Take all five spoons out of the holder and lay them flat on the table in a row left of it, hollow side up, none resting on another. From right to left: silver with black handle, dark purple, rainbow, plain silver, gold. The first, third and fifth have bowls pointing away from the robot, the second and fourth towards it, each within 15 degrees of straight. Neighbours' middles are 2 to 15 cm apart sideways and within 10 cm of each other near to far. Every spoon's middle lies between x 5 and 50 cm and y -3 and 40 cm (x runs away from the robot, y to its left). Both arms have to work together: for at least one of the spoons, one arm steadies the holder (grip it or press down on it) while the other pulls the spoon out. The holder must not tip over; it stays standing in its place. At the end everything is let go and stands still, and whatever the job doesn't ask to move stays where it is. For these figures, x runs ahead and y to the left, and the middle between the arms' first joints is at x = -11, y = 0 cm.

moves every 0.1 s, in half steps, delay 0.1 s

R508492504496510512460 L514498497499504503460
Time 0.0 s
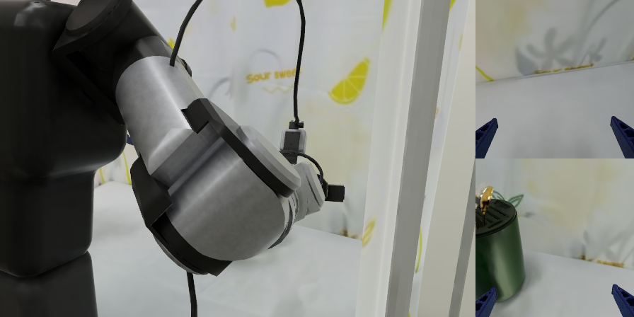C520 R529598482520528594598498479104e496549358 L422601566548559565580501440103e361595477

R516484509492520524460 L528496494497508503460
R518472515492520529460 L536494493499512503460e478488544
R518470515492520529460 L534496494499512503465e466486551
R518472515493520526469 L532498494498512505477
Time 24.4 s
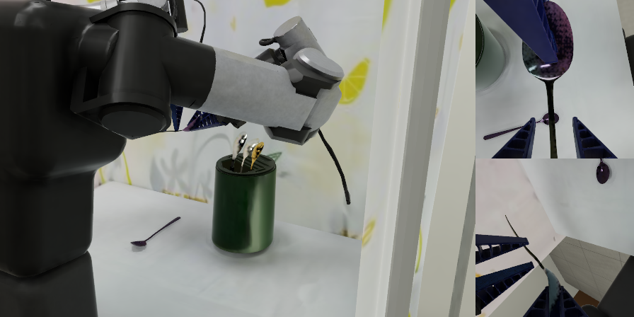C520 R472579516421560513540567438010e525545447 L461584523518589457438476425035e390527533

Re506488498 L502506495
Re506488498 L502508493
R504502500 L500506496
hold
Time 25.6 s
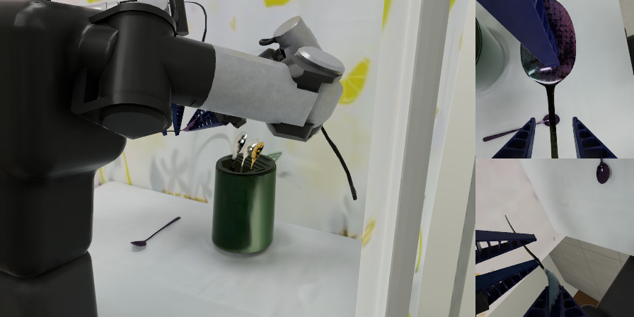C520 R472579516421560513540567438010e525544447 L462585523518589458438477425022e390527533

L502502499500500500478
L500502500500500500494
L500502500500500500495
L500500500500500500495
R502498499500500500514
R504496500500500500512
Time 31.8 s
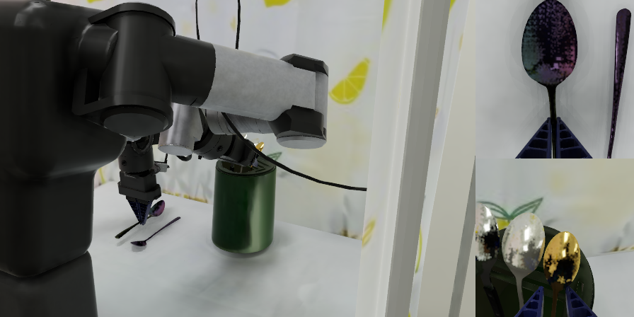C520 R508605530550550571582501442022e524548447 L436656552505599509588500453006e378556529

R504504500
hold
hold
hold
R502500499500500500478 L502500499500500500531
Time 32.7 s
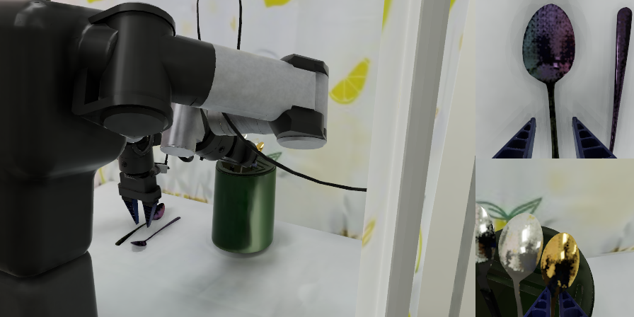C520 R508605530550550571582500442009e524548446 L436656552505599509588500453035e378556529

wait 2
L500488500
L500476500
R509460501 L503452501
R518422504 L506434500
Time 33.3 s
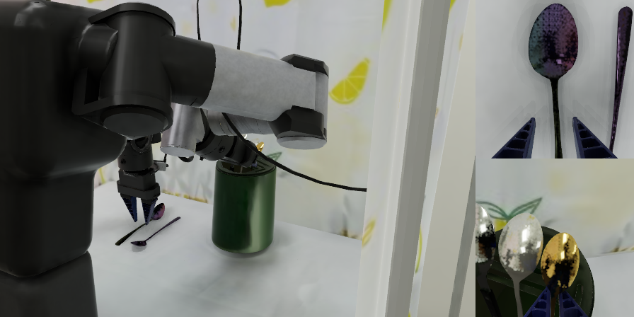C520 R509604530550551570582500442009e525545446 L435652552504600509589500454036e377554530

R522390513503496501491 L534428500493506486500
R518384515503494501491 L560432495483510472500
R517378517506492500491 L568432498481508466500
R515380518506490500491e517444470 L566432501482508468500
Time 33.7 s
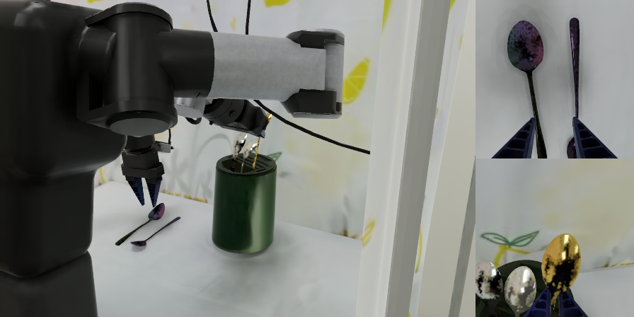C520 R513582532547551572584500445010e530533442 L444638551520598498584482449036e374549532

R498400511503488509491e515454467 L564434500482508468500
R479422508500486517491 L561434498482508468500
R461444504498482522491 L554436495482508468500
R453458500499480526491 L546442491481508471500e506516493
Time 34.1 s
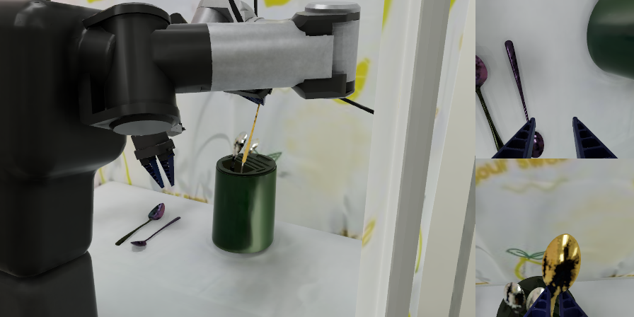C520 R510566533533557576589509454010e532524435 L457625550541590483573457447036e374549533

R470474500500488517491 L528464494487504483500e507516495
R470476499499488520491 L530460489486504480500
R452476497495480527491 L535448485481508473500
R475476501500488517491 L523464493487504483500
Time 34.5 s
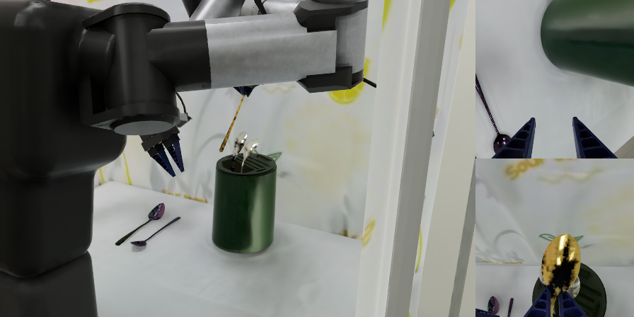C520 R501562532513563577591524466010e534519430 L464615547554579471561439449036e375551532

R476480498500488517491 L520466490487504483500
R459482492495480527491 L529446481483508472500
R459474494497480531491 L528440479480508469500
R462478495499480530491 L523444476480508469500
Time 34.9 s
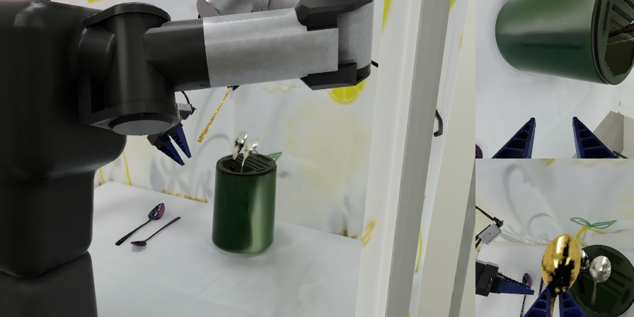C520 R493558530492565575589538477010e534517424 L469606544564565460548425454036e377552531

R463482492499480530491 L520442473480508469500
R467484491499480530491 L515444471478508470500
R471486490499480530491 L512444468478510470500
R472488489499480530491e504534492 L507444467480510469500
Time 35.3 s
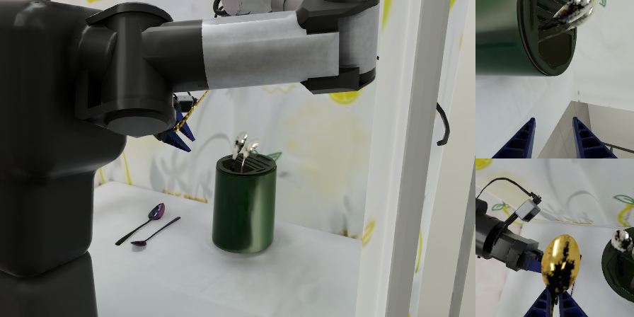C520 R484556528465562570582557490010e535520421 L472594537573543446526411464036e379555530

R474492486499480532491e503544497 L502444465480508469500
R473494485497480533491 L499446462478508470500
R479498484499480532491 L495446457480510469500
R479500484501480532491 L492446456479510467500
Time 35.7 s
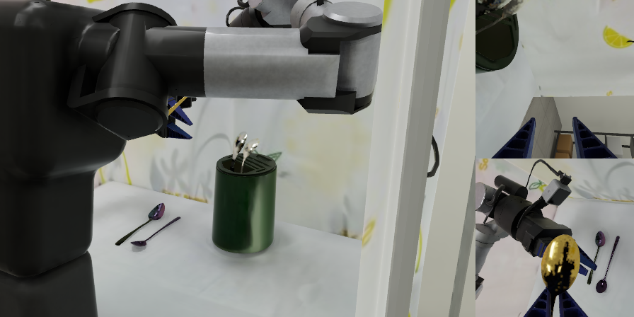C520 R478554524438550561565576504010e535530420 L472581528576514436500402478036e379561527

R485506482499480532491 L484448452479510467500
R484504480500480534491 L482448451480510469500
R489508481502480533491 L477448451480512469500
R492510479503480531491 L475450450480512469500
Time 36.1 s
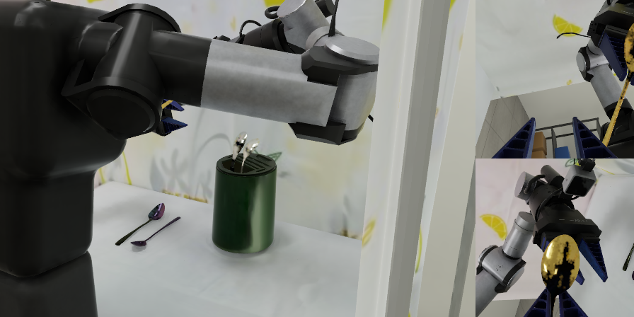C520 R475555520422535552547587512010e534539422 L469571519571491431479402492036e377567523

R498506488501490519491 L484470468489506481500
R497506491501490519491 L482470470489504483500
R492504484502486523491 L480460465487506477500
R495510487500488522491 L483468466488506479500
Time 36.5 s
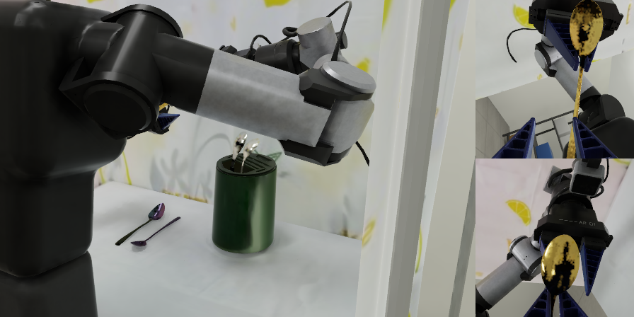C520 R473557516412521543531593517010e532547424 L465564512565473429465406502036e376572519

R500504496500494511491 L501478474494504489500
L513486478
L516488479
R496496500 L512494481
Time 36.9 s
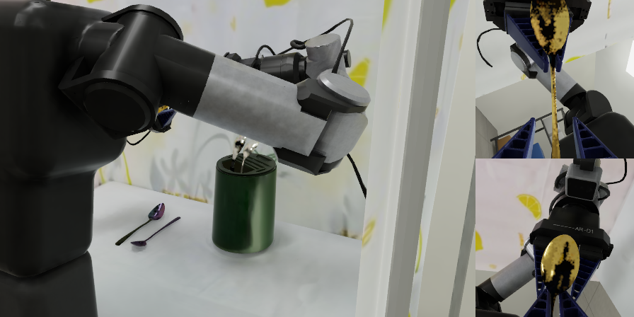C520 R474558515411517541527595518010e530550426 L467561507563469429461408505036e376575517

R496498500 L511494485
L508496488
L507496489
L507496489
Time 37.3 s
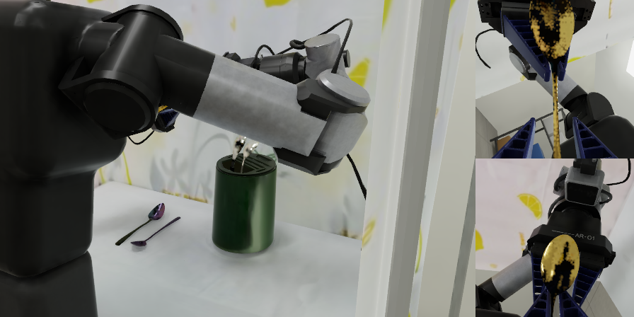C520 R473558515410517541526595518010e530550426 L469560505563469429461408505036e377575516

L507496489
L507496489
L504498492
L500498496
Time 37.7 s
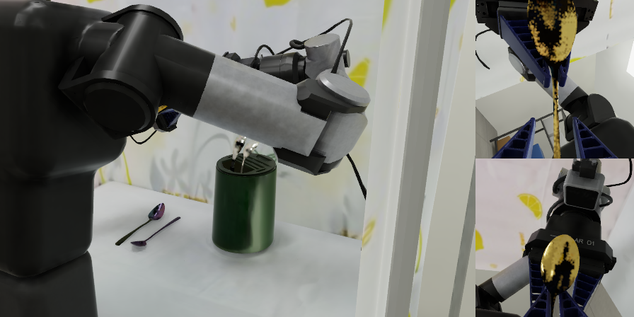C520 R473558515410517541526595518010e530550426 L470559503563469429460408505036e377576515

hold
hold
hold
hold
L502500499500500500464
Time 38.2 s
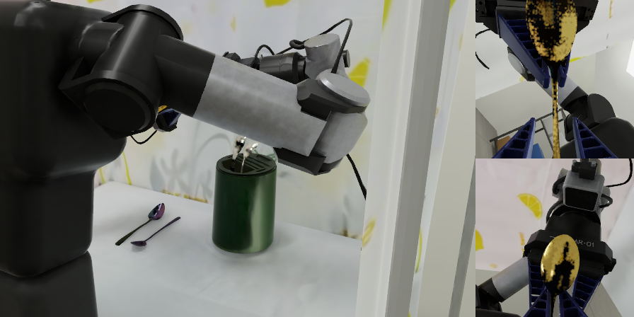C520 R473558515410517541526595518010e530550426 L470559503563469429460408506036e377576515

L501500497500500500464
L501500497500500500478
L502500499500500500495
L502500499500500500495
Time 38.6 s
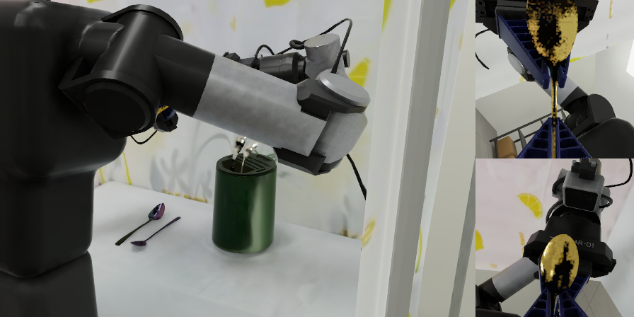C520 R473558515410517541526595518010e530550426 L470559503563469429460408506005e377576515

L502500499500500500495
R504498499500500500514
R506498498500500500513
R532494488501502497510 L480514516504498505495
R558490478 L459528534505498509495
R546494487 L466522528503498507495
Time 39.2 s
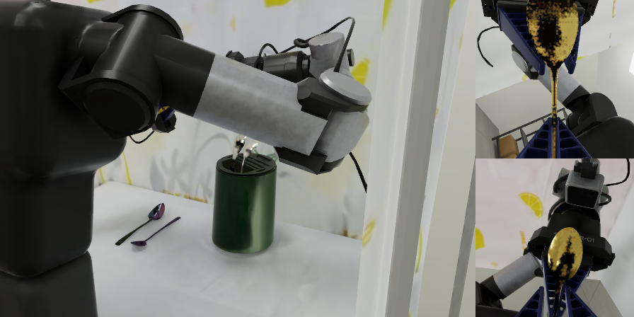C520 R478556513411517541527594519021e531548425 L466562505564472428464407503005e375575516

R524502512498508490500 L490532529507496512495
R514504527497514482500 L499550537512494521495
R512500521498510484500 L500544534511494519495
R506504528499510481500 L501544532511496519495
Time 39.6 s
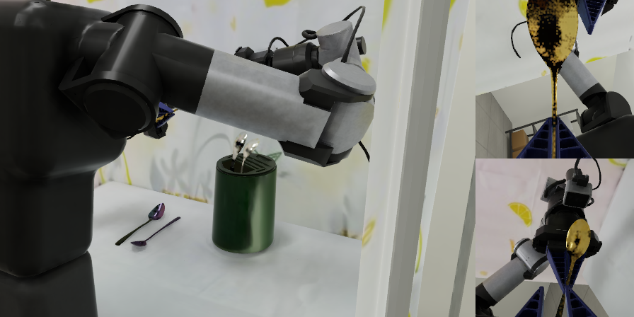C520 R482556516415525547536592515021e532544424 L465570512569485429475403496005e373572519

R505508541497516475500 L503554537513494523495
R501504532499512479500 L500544534511494519495
R502506529499512481500 L498544535512496521495
R506510538500516477500 L498552539514496525495
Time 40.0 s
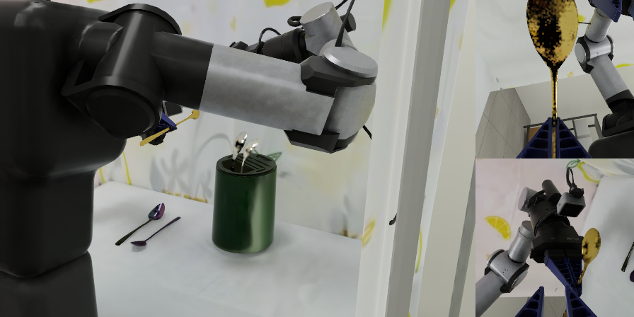C520 R483558524426538555550586509021e533539425 L465581518572502431490401487005e373568523

R502506529499512481500 L497540531510496520496
R501508525499512479500 L494542530511494519496
R507514531499518475500 L491554540515494524495
R502506523501512480500 L492540531511496519495
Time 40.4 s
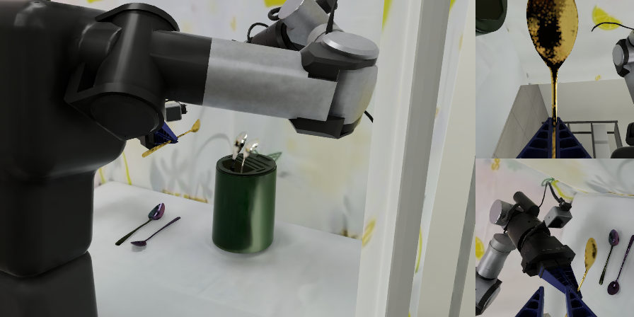C520 R484560532440549563564577501021e534535426 L464592525573521435507403477005e373564525

R503512520499512481500e500486506 L490538529510494520495
R508518527500518477500e500482511 L486550537514494525495
R501510519502512482500 L488536530511496517495
R503512514501512480500 L487534528511496519495
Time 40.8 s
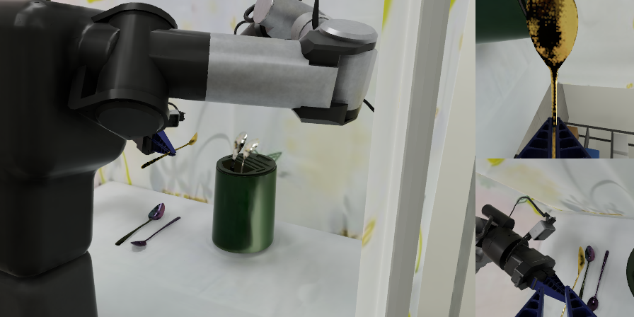C520 R485562536453556568573568495021e534531428 L462600531571536439521407470005e374561527

R510520520502518476500 L480550537514494527495
R500512513502510482500 L485534529511494517495
R503516509502510482500 L483534528511494517496
R512524515502518476500 L472548534516494526495
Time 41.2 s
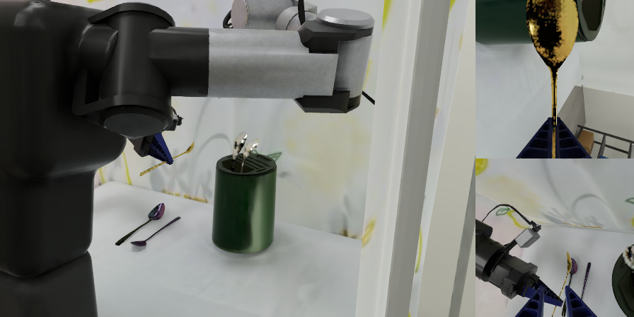C520 R487565540470561574581557486021e534528430 L458609537566552446537414464005e374558529

R501520508500512483500 L479534525511496519496
R500520504502512482500 L479530523511498517495
R511528507504518475500 L470544533514496525495
R498522501502510482500 L476532528511496517495
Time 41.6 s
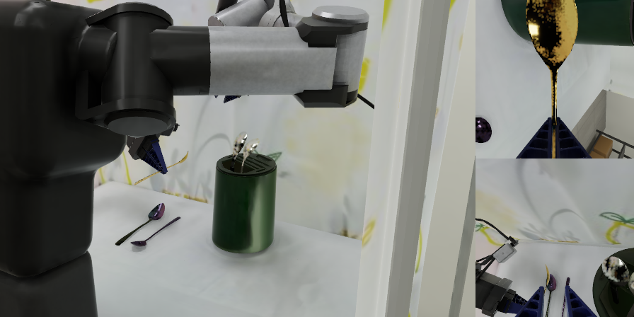C520 R489570542489562577587544477021e533528434 L453618544557567453552426457005e374556530

R502524499503512484500 L476530526511494517495
R511530500504520477500 L463540533514494527495
R500528496501512485500 L472528523511498519495
R502526495503510484500 L472528523511496517495
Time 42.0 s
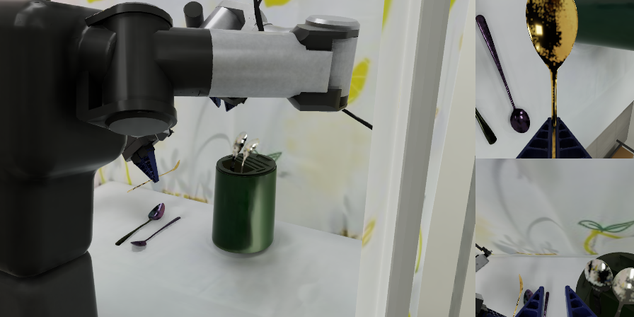C520 R489575542504561579589535469021e531531440 L447625549548578461563438454005e373554531

R515532494506518476500 L458540531515494524495
R501534491503512484500 L468528523511496517495
R504534488503514484500 L469524520511498517496
R514538486505520479500 L455534529514494525495
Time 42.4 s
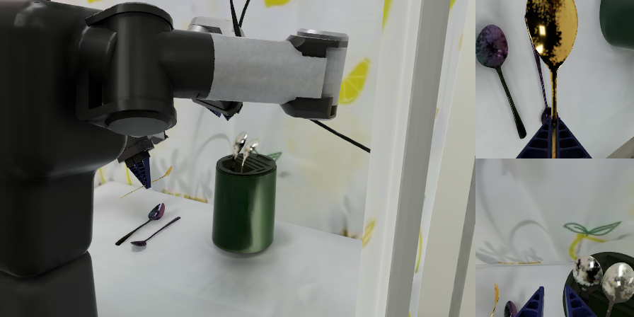C520 R492580541522556580588524459021e528537445 L439632554537588470573452452005e373553531

R503538484501512485500 L463528522511496519495e497506497
R509536484503512484500 L463526520511498517496e495508498
R515538482508518480500 L454532519512496521496
R505542479503514484500e473548519 L458528518511496519496
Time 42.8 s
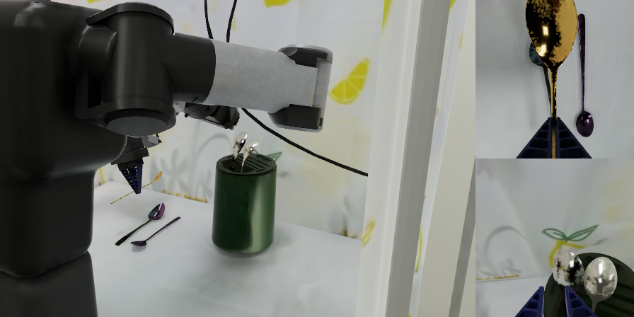C520 R494587538538548579586514450021e523545450 L430638560523595480581470450005e373554531

R509542478503514484500 L458528518509496518495
R515540477506516483500 L454528519510496520496
R511542477504514483500 L456526521511496519496
R510524486500510489500 L477512513506498511496
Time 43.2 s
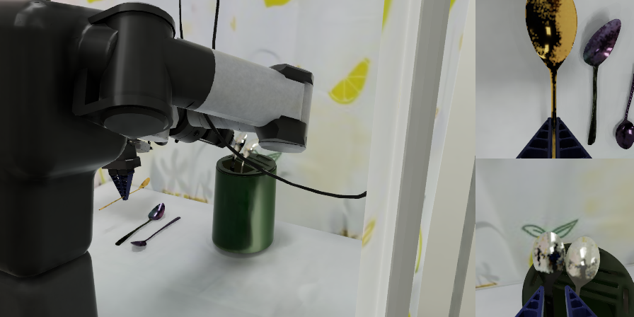C520 R495594534551540576581507442021e517553453 L421644564510599488586485451005e372554531

R508520488501508491500 L482510509505498509495
R509518490503508490500 L478512510505498509496
R506522487501508491500 L479512508505498509496
R507516491502506493500e486528492 L481512507505498507496
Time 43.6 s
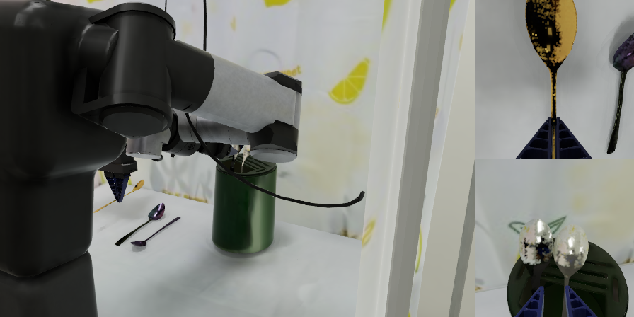C520 R496598532557536574579503438021e514558455 L417646566504600492588492452005e373554531

R507514491502506495500e489530489 L485510506502500506496
R507512491501506497500 L486508503502498506495
R506508493500504496500 L489506504502498506496
R506508493500504496500 L491504503501500504495
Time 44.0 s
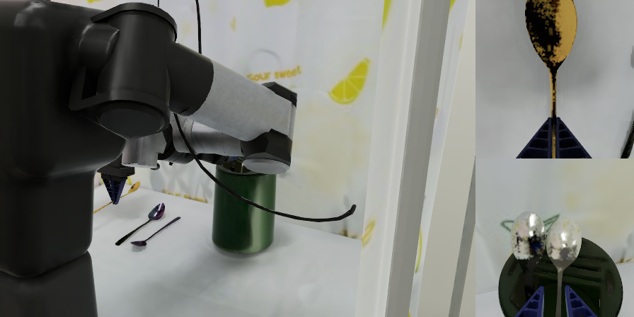C520 R497600531560533573577502436021e511562454 L414648567500600494588497453005e373554531

R504510494500504496500e489526489 L489504504501500504495
R504508494502504495500e488530485 L489504504504500505496
R504508494 L493504503
R506504498
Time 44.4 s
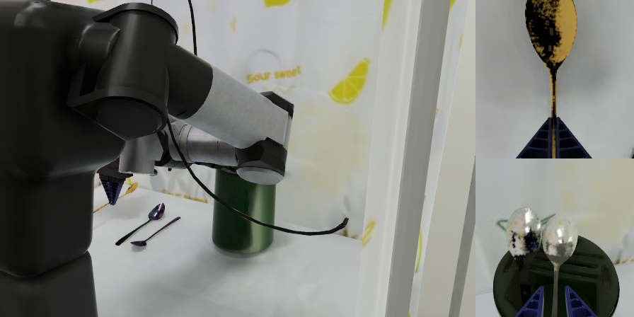C520 R497601530562531572576500435021e510565452 L413649568497600496588500453005e373554531

R504500500
hold
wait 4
R512504510 L500512500
R520508518 L500520500
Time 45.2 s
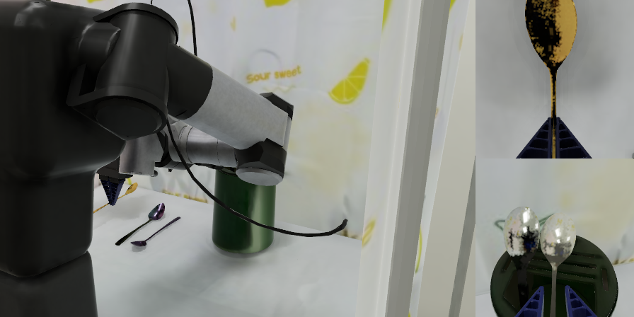C520 R498602531562531572576500435021e510566452 L413650568498600496588500453005e374555530

R524508519 L499524498
R519506516e498514488 L498518501
R516504513e496518484 L498516501
R512508508 L498512501
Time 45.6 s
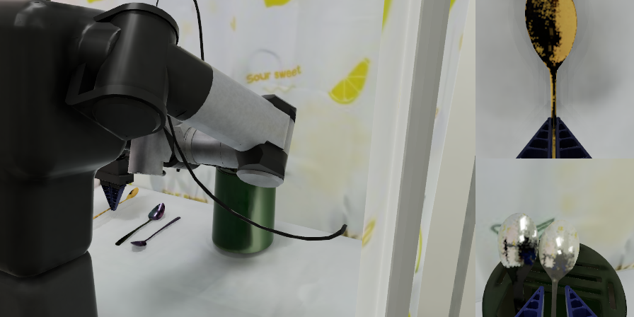C520 R502603535562531572576500435021e510566451 L413653568498600496588500453005e376557529

R508504510 L499510498
R507504508 L498510501
R507504508500502500500e493512492 L498510501
R510502509e492516490 L498510501
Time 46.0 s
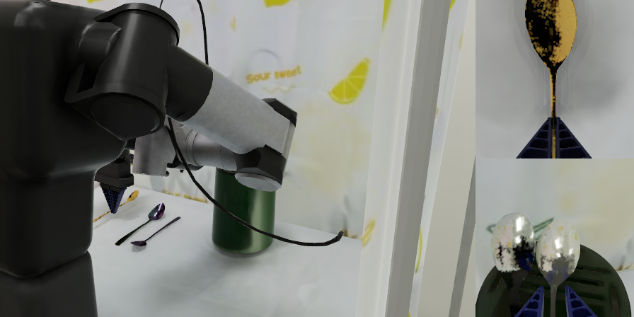C520 R503604537563530572575500434021e510567449 L413655568498600496588500453005e377558529

R506504504 L500508500
R503502503 L499504498
hold
hold
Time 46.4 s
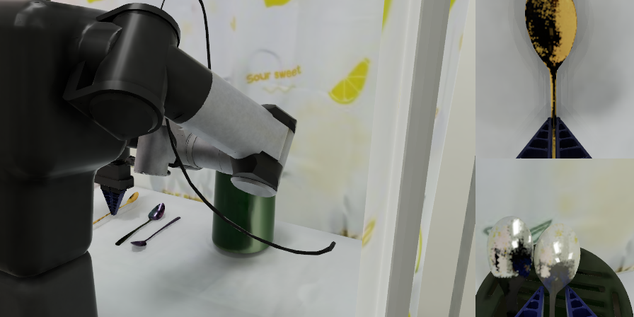C520 R504604537563531571575500434021e509569449 L413656567498600496588500453005e378558528

hold
hold
R500500500500500500479 L500500500498498501531
R500500500500500500479 L500500500498498501531
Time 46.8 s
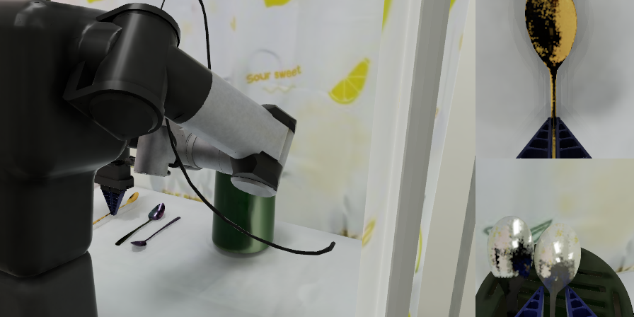C520 R504604537563531571575500434014e509569449 L412657567497600495588500453022e378558528

R500500500500500500487 L503498501499500498523
R500500500500500500487 L503498501499500498505
R500500500500500500487
hold
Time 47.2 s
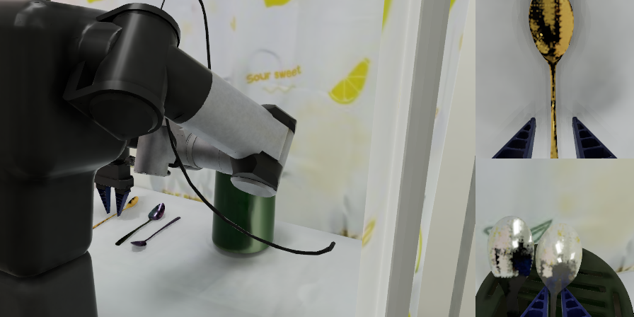C520 R504604537563531571575500434014e509569449 L412656568498600495588500453035e378558528

hold
L500488500
L500476500
R510462503 L503452501
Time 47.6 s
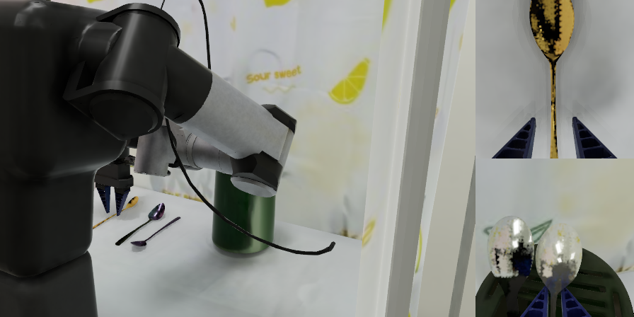C520 R504604537563531571575500434014e510568449 L412654567497600495589500454035e376557529

R520424503 L504436500
R522408509e519484493 L515444490497500499500
R517420511503498501490e512492491 L527460475493496498500
R514430508 L531464469489494498500
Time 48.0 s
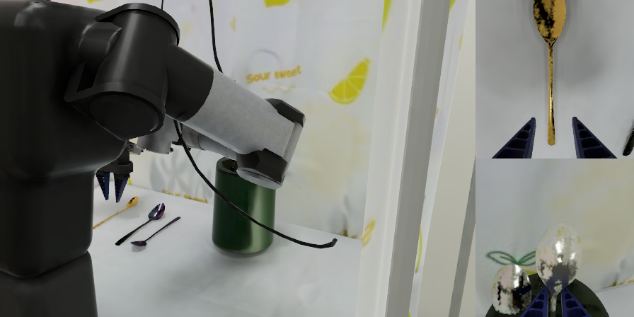C520 R507589539562531572576500435014e513565449 L414644565498600492590498455035e373553531

R512454504503498501490 L518476485493496498500
R509450507 L519478487493496498500
R514440508500496500490 L521472477491494499500
R517422511e510484503 L531464474490492497500
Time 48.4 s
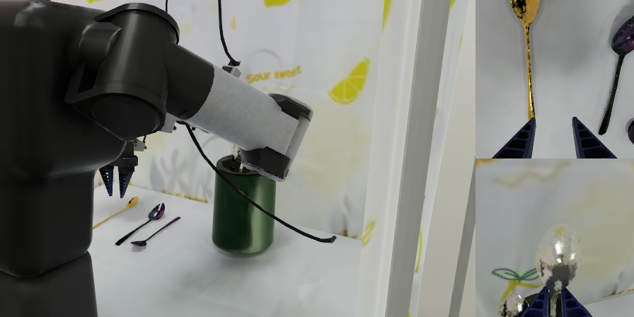C520 R510579540560532573577501436014e515562449 L419638560499599485591495459035e374551532

R511450507e500500500 L519476482493496498500
R499458498506494500490 L525470476490494497500
R495448493509486495490 L535454461486490497500
R487454483517482487490 L543446461484490497500
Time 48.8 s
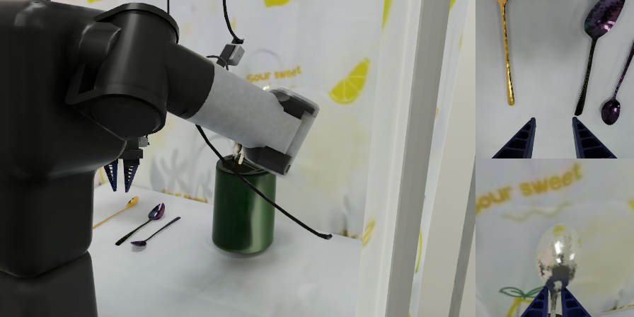C520 R511567541557527577580502440014e518560447 L424631554502597477593490466035e376549532

R476476475520478486490 L542448463484492497500
R479502478509484490490e512520451 L526466478490494497500
R479498478511484489490e508520448 L524464478490492497500
R472490476519480489490 L531456469487490499500
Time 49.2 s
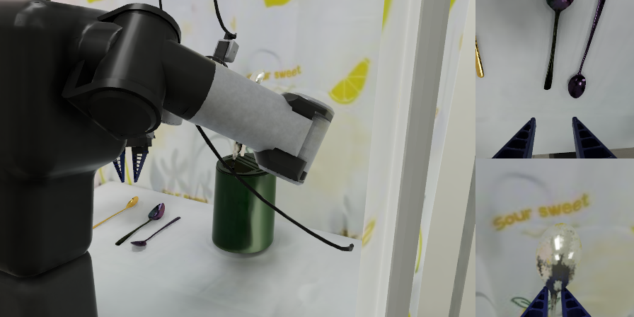C520 R506562537548512587587501451014e522560437 L430623547505594468595486472035e379547533

R481500477511484489490 L530464478490494497500
R476502477509484490490 L528464477490494497500
R471492474517478487490 L529454470487490499500
R479502478511484489490 L528462479490494497500
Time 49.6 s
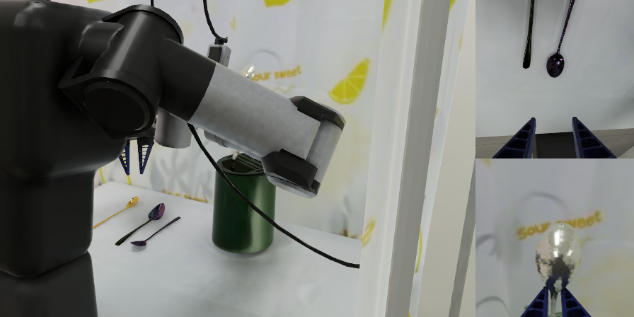C520 R501560532536497593593499464014e525560427 L436614541508591460596482479035e382544533

R478504476509484490490 L526464479489494498500e514474503
R469494473515478488490 L532454471485490499500e514470503
R479502478509484490490 L520466486494492500500
R479504478509484490490 L521466482491494499500
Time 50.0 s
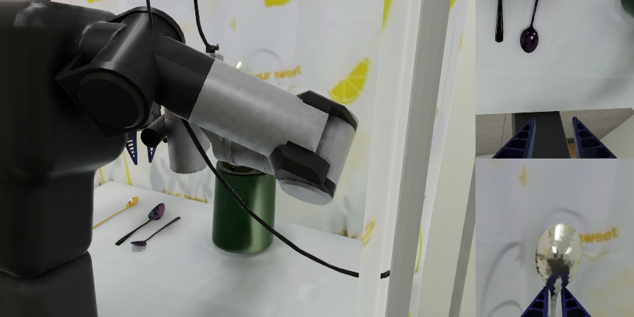C520 R496559528524486596597495475014e527558417 L442606536512587453597479486035e385541533

R471498473516478486490e503492450 L531454474486492497500
R479508478509484490490e501496461 L529462481490494497500
R481510477507486491490 L525462482491492499500
R468498471516478486490 L531452474485490499500e513476500
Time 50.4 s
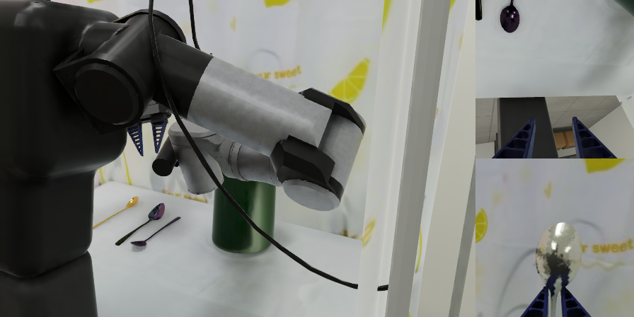C520 R490557523509474596599489488014e528556409 L447599531515583446597478493035e387538533

R479508478509484490490 L527460481489494498500e511474500
R477510479509486490490 L523466487491492499500
R466500472514478486490 L530454478487490499500
R477510479507484489490 L525462482490494497500
